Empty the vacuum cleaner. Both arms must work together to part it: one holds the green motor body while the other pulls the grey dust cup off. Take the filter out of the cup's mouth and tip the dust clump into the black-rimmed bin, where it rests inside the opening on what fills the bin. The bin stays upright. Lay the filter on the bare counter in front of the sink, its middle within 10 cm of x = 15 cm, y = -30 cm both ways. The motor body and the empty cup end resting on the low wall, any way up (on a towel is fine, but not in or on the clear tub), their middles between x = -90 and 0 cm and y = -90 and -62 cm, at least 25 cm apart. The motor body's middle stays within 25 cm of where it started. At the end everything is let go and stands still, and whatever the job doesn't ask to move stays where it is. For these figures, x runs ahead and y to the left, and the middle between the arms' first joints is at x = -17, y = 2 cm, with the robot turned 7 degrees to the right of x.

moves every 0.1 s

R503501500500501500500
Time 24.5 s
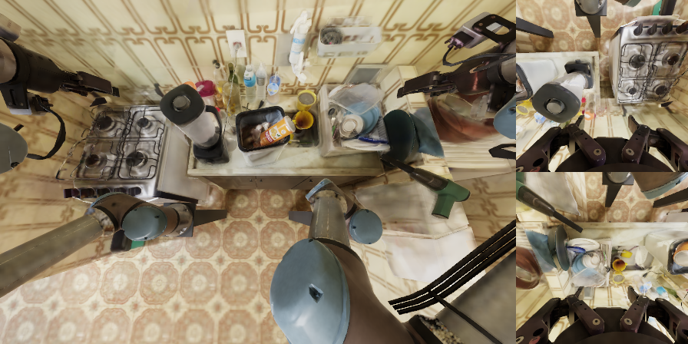C576 R611588331501589546400501501087 L388589334500589545400498504087

R510505500499506502500
R522510499497512504500
R537517498496520506500
R553525496494529509500
R567532492493537511500
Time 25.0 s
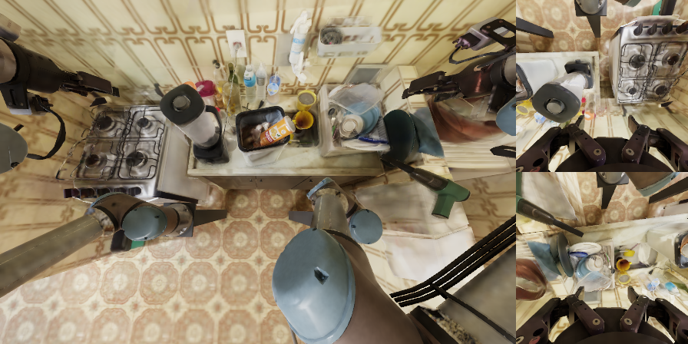C576 R619592330504590543401496516087 L388589334500589545400498504087

R579539486491545513500
R589544478491551515500
R596549470490557516500
R600554461490561517500
R601557451490565517500
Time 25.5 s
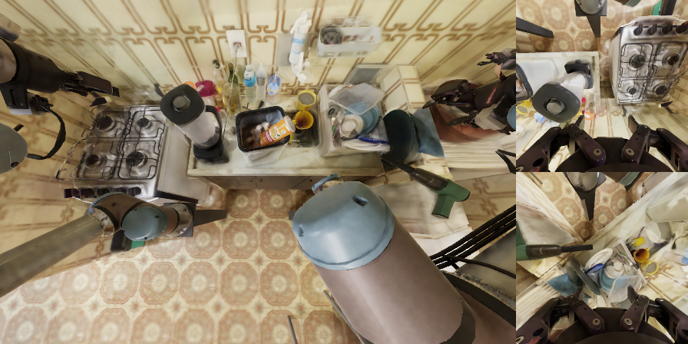C576 R646605323509595531425486565087 L388589334500589545400498504087

R599559442490567516500
R595560434490568516500
R589560427490568515500
R581559423491567514500
R571557421491564513500
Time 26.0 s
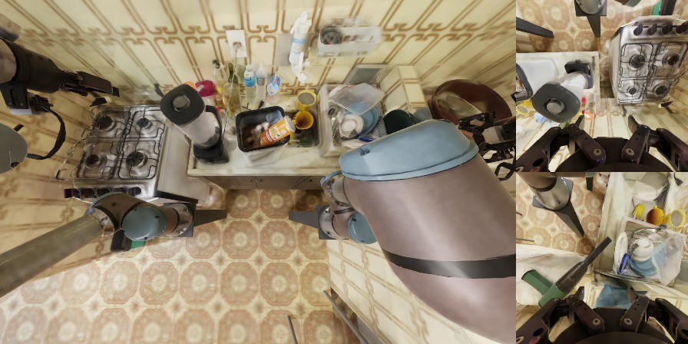C576 R673623303508599514488487598087 L388589334500589545400498504087

R561554421491561511500
R551550424492556510500
R542545430492550509500
R532538438494542507500
R524531450495534506500
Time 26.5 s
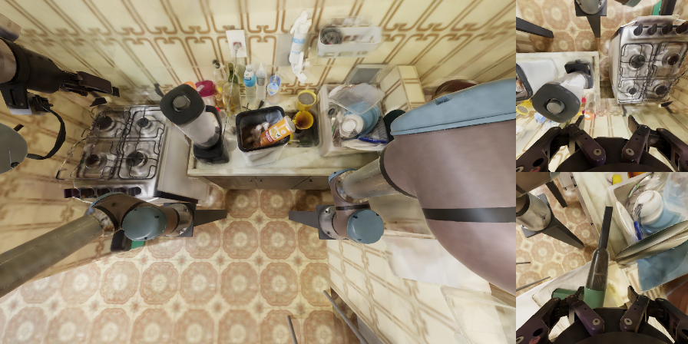C576 R688637281503600503544496590087 L388589334500589545400498504087

R516522463496524504500
R510514476497516503500
R506508486498509502500
R503505493499505501500
R502503497
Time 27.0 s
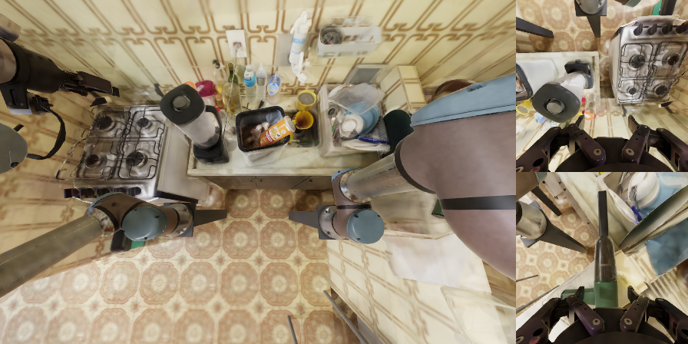C576 R691641273500600500559500581087 L388589334500589545400498504087

R501501498
hold
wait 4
R500506501
R500512501500498500500
R500513501
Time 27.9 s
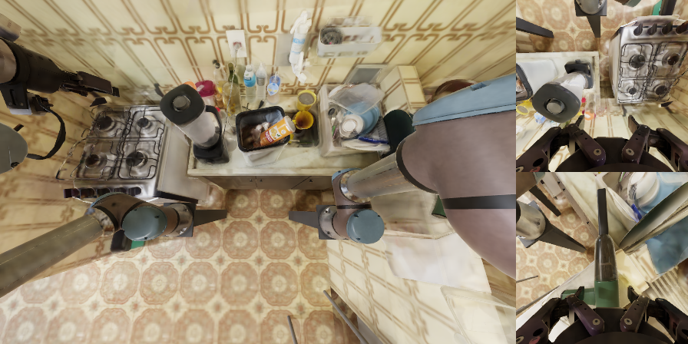C576 R691643273500600500559500581087 L388589334500589545400498504087

R500516501
R500518502
R500516502
R500518501500498500500
R499519501
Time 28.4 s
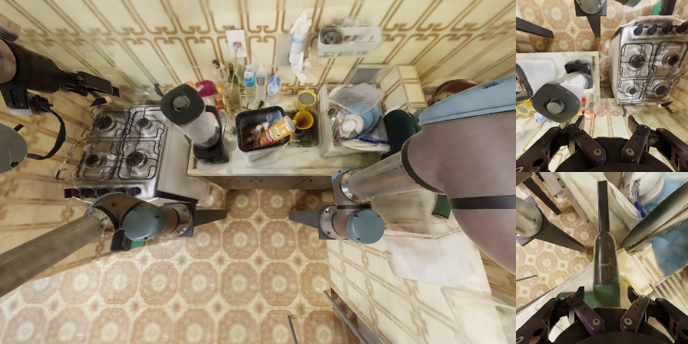C576 R691648273500600500558500581087 L388589334500589545400498504087

R499516501
R499517501
R500519501
R500516501
R500514501
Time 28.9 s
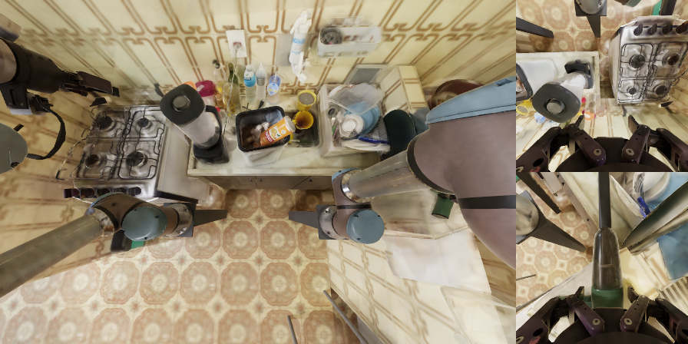C576 R691653273500600500557500582087 L388589334500589545400498504087

R500511501
R500507501
R500505501
R500503500500500500460
R499502500500500500460
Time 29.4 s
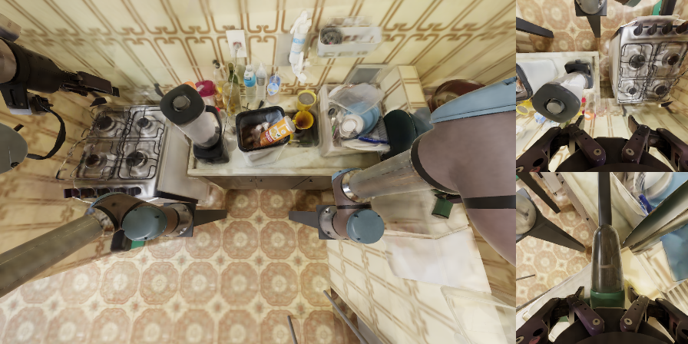C576 R691655273500600500557500582087 L388589334500589545400498504087

R499501500500500500460
R500501500
R500500501500500500460
R500500500500500500460
R500495501500500500460
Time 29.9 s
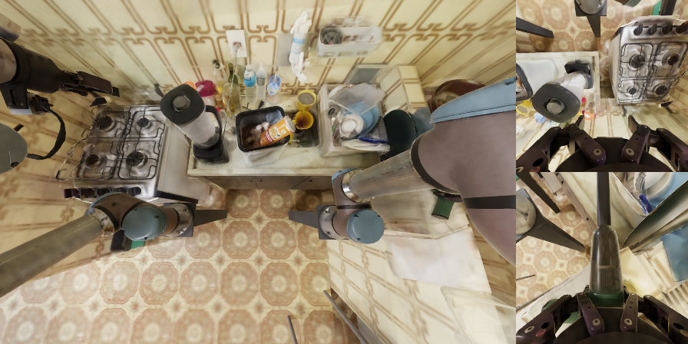C576 R691656273500600500557500582065 L388589334500589545400498504087

R500489501500500500460
R500483501500491500490
R501478501500483499490
R501475500500475499490
R501474500500470499490
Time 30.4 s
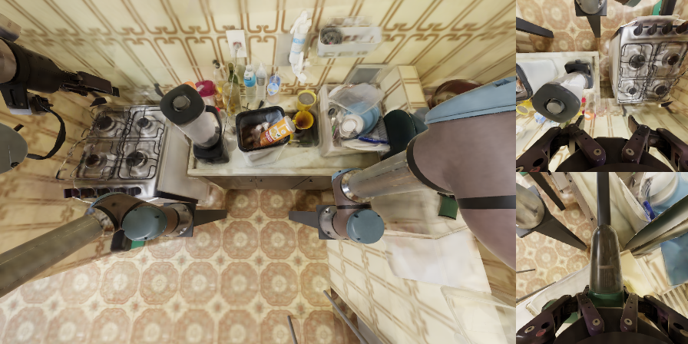C576 R691651273500600500548501588065 L388589334500589545400498504087

R501479500500475500490
R501479500500474500490
R500479500500473500490
R500483500500479500490
R500487501500485499490
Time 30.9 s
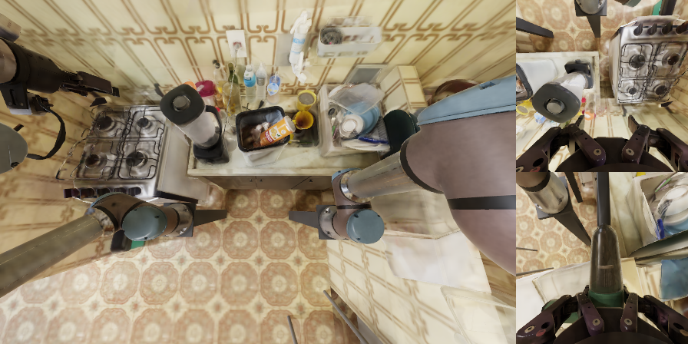C576 R691646273499600500522501597065 L388589334500589545400498504087

R501491501500491499490
R501494501500495499490
R501496501
R501497500
R501498500
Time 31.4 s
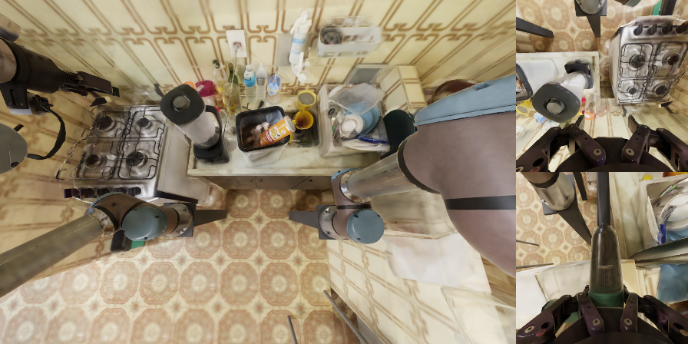C576 R691644273500600500516500599065 L388589334500589545400498504087

hold
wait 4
R497498505
R490492518
R478482538500499500490
R461471561
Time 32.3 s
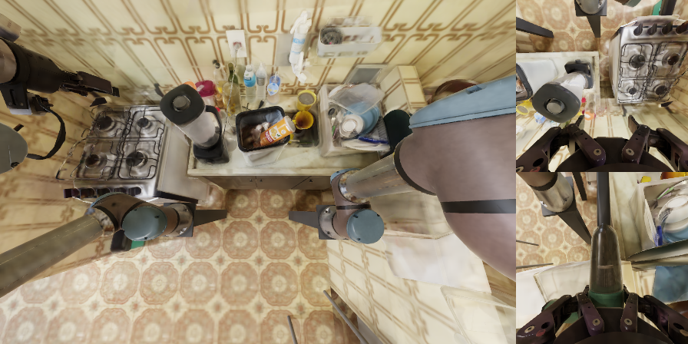C576 R689642277500600500516500599065 L388589334500589545400498504087

R441459580500497500490
R419449594500497500490
R431458575500497500490
R414453576500497500490
R397448573500496500490
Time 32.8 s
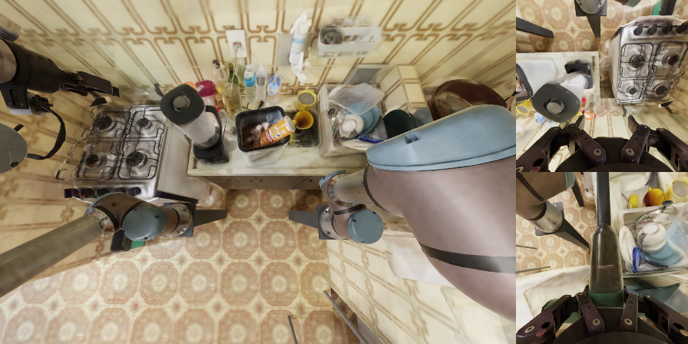C576 R670629302500600499513500599065 L388589334500589545400498504087

R414458556500497501490
R397453553500497501490
R385450544500497501490
R406460532
R396457525501497500490
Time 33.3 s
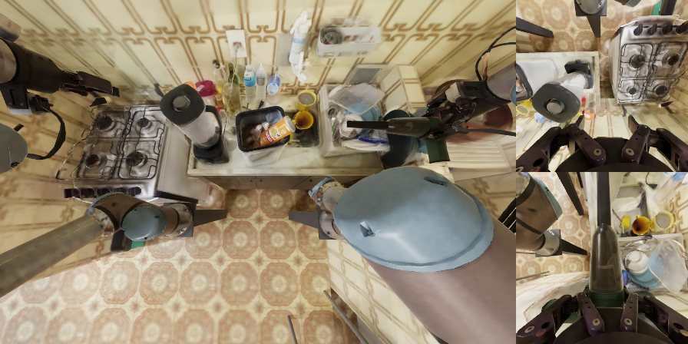C576 R640615319500600499510501599065 L388589334500589545400498504087

R395457515501497500490
R394458507500497500490
R404462501500497500490
R425471497
R450481496
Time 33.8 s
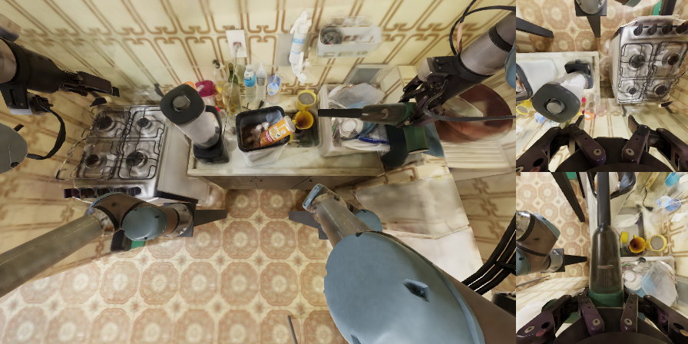C576 R611603322500600500507500600065 L388589334500589545400498504087

R471489496
R485494497
R493497498
R497499499
hold
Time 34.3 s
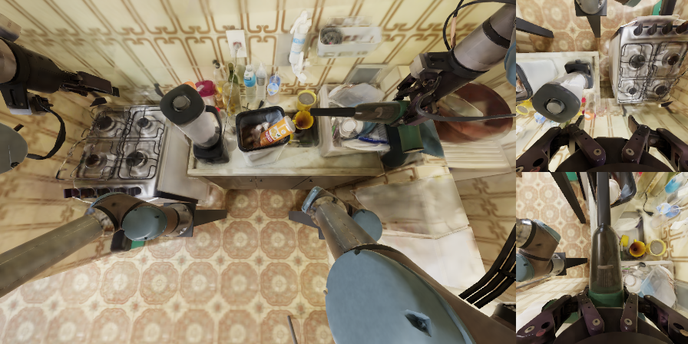C576 R606601321500600500507500600065 L388589334500589545400498504087

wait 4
L507498505500502500500
L528493520500509499500
L563485540501519498500
L606478561502531497500
L596480553502527497500
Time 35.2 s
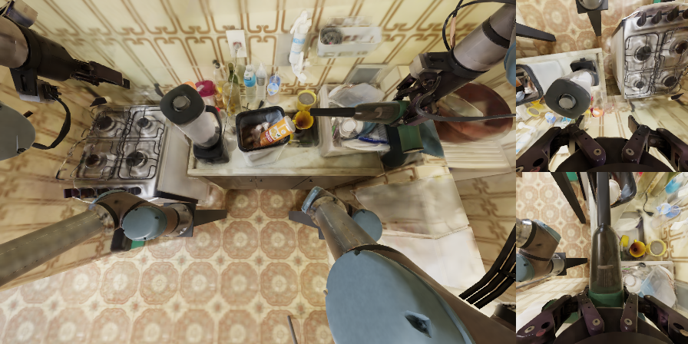C576 R605601321500600500507500600065 L401587342507589545401500517087

L634478562503536496500
L605484545502528497500
L650483550503538496500
L619488536502530497500
L669489536503540496500
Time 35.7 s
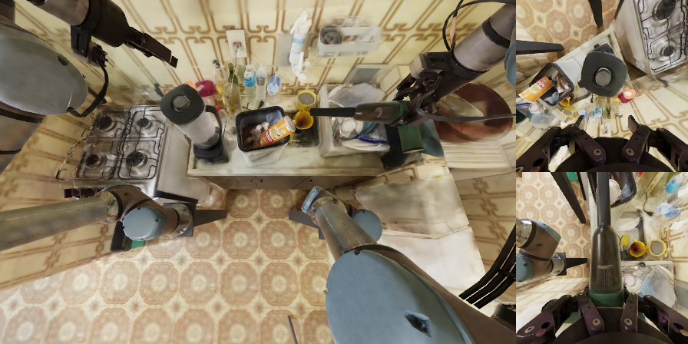C576 R606601321500600500507500600065 L439581356525588541413502549087

L634493524503531496500
L602495516502524497500
L644499508503533496500
L614500503503526497500
L674505490504538495500
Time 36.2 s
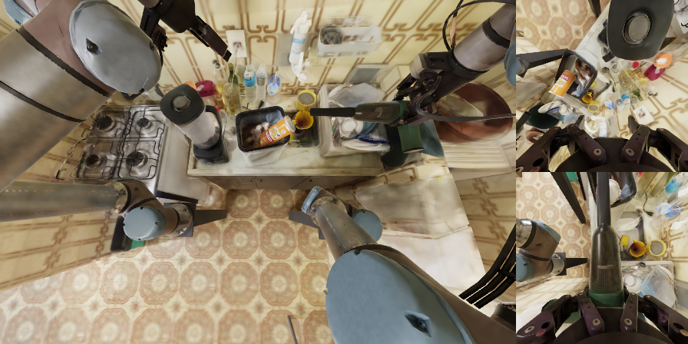C576 R606601321500600500507500600065 L479580361541585533433504574087

L640505488503531496500
L607504489503523496500
L643510471503531495500
L611509475503524496500
L657517452504535494500
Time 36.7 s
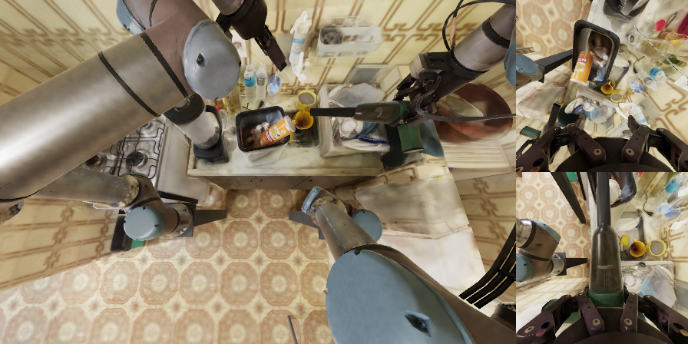C576 R606601321500600500507500600065 L519582355553582521459503591087

L623515459503527495500
L649522438504534494500
L612518449503525496500
L623522434503529495500
L590517449502521496500
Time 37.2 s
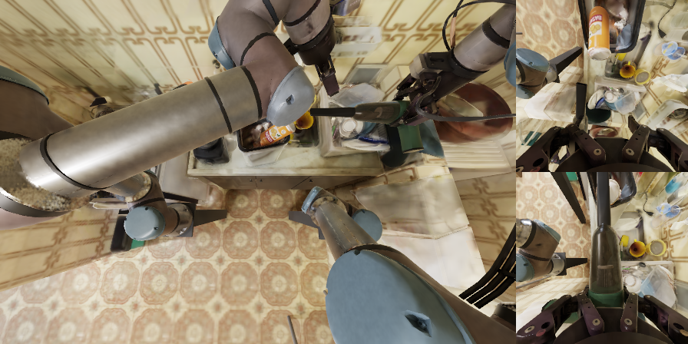C576 R606601321500600500507500600065 L557588338561579506488502599087

L590519443502522496500
L573517451502518496500
L553512463501513497500
L534508476501508498500
L518505487501504499500
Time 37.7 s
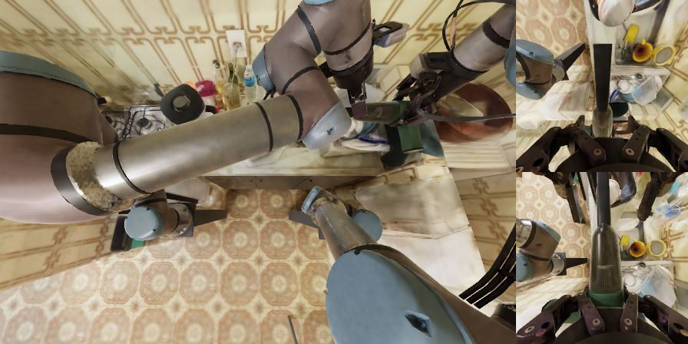C576 R606601321500600500507500600065 L577592325564577496505500600087

L509502494
L505501497
L502501499
hold
hold
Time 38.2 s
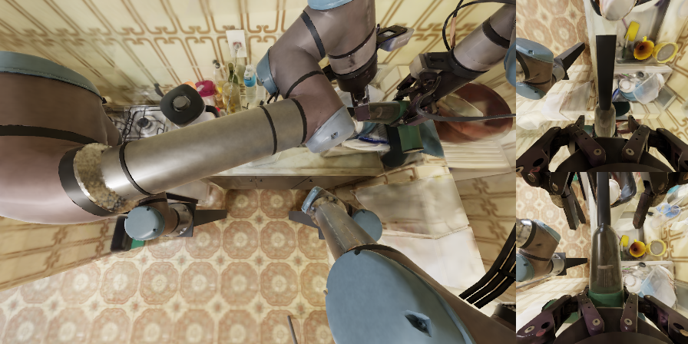C576 R606601321500600500507500600065 L579592323564576496506500600087

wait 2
L503504500499499500490
L506509499499498500490
L509513499499498500490
L512515499500497500490
L513517499
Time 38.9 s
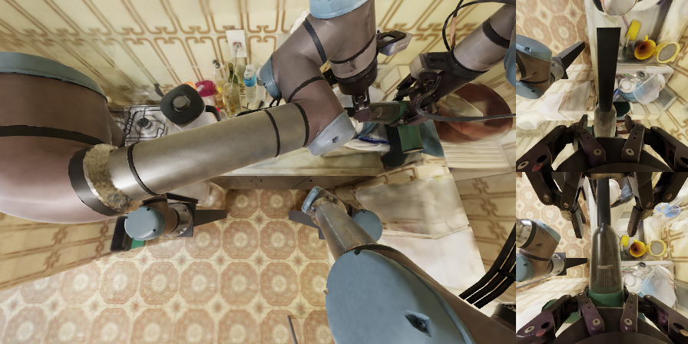C576 R606601321500600500507500600065 L581595323565576497505500600077

L513517499
L514517499
L514517500
L512515500
L510512500
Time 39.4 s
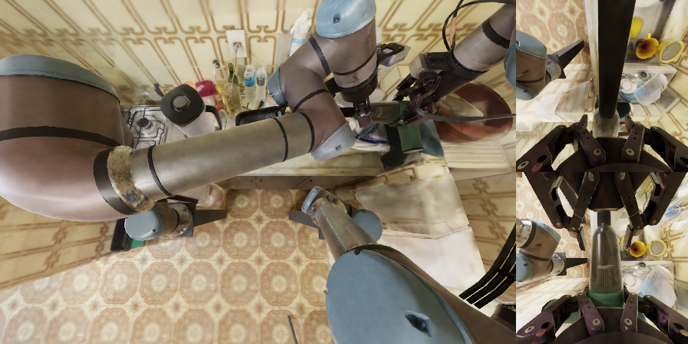C576 R606601321500600500507500600065 L585600323564576498504500600077

L507507500
L504504500
L502502500499499500460
L502501500499499500460
L501500500500499500460
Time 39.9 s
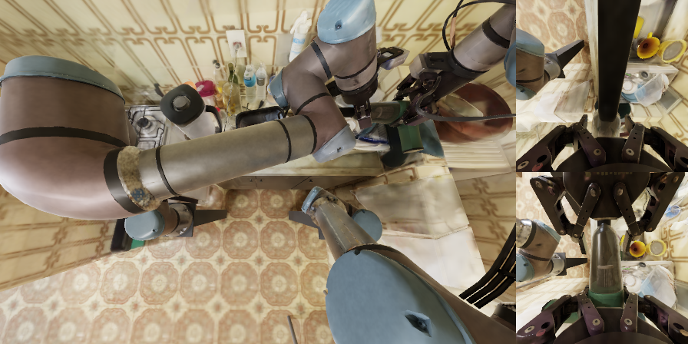C576 R606601321500600500507500600065 L586601323564576498503500600071

hold
L500500500500500500460
L500500500500500500460
L496500500500500500460
L493500500500500500460
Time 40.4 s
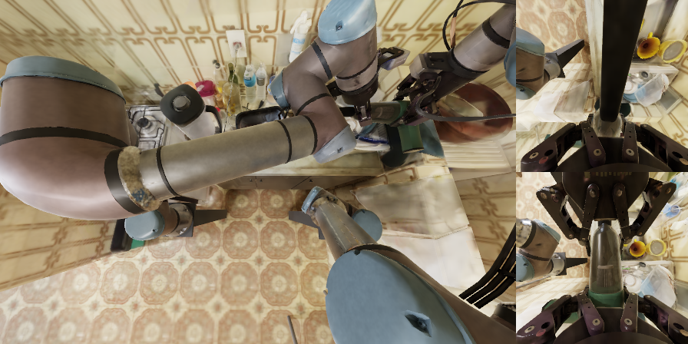C576 R606601321500600500507500600065 L586602323564576498503500600055

L488500500
L482500500
L483500501
L482498501
L483496500
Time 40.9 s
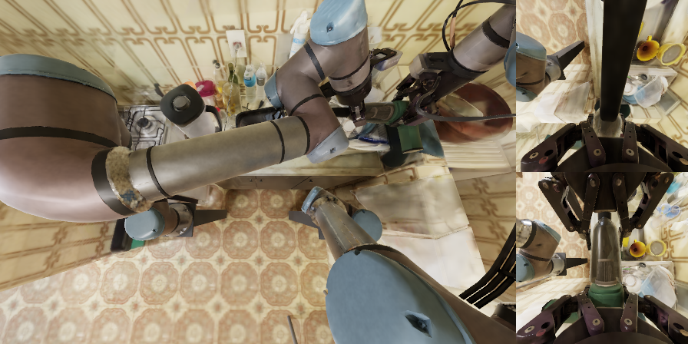C576 R605601321500600500507500600065 L582602323564577498503500600055

L484494500
L484491500
L483487500
L484484500
L484481500
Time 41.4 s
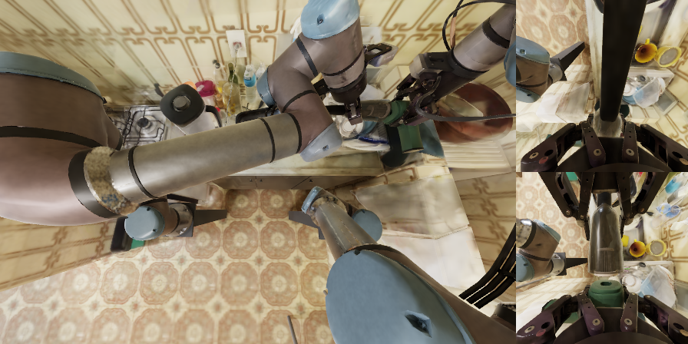C576 R606601321500600500507500600065 L578599323564576498503500600055

L485479500
L486478500
L489482500
L493486500
L495491500
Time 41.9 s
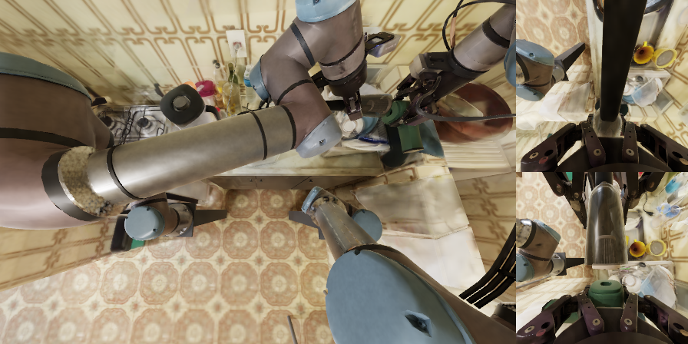C576 R606601321500600500507500600065 L575594323564577498503500600055

L497494500
L498496500
L498497500
L498498500
L499498500
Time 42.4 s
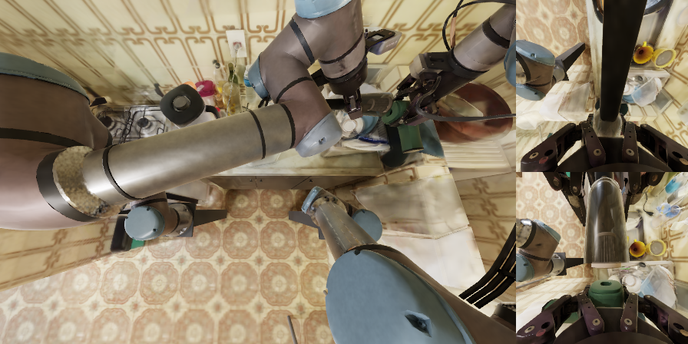C576 R606601321500600500507500600065 L574593323564576498503500600055

hold
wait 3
R507503503500503500490
R529511511500512500490
R562524520500525500490
R603540526500541500490
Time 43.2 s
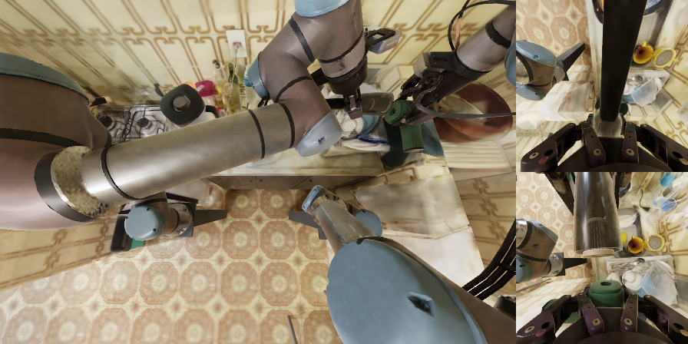C576 R612603324500600500516500599065 L574593323564576498503500600055

R591536521500536500490
R621549515500547500490
R593538507500535500490
R622552496500546500490
R595541493500536500490
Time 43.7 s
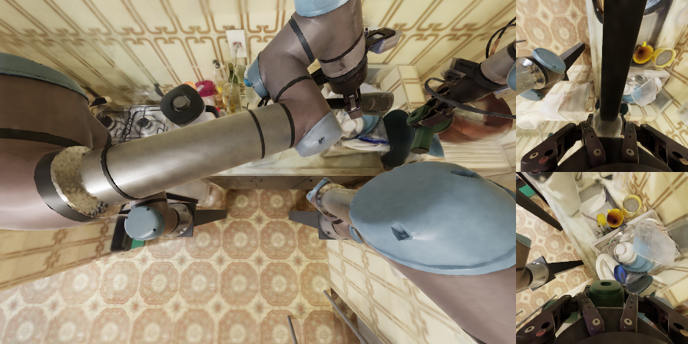C576 R644616327500600500556500583065 L574593323564576498503500600055

R623556477500547500490
R595544478500537500490
R618558460500547500490
R589545465500536500490
R604556448500543500490
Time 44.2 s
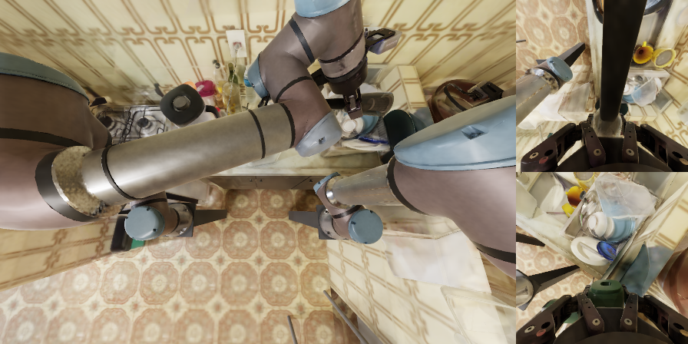C576 R676631319500600500586500552065 L574593323564576498503500600055

R606561435500546500490
R584550444500537500490
R577548441500536500490
R557538451500528500490
R539527465500519500490
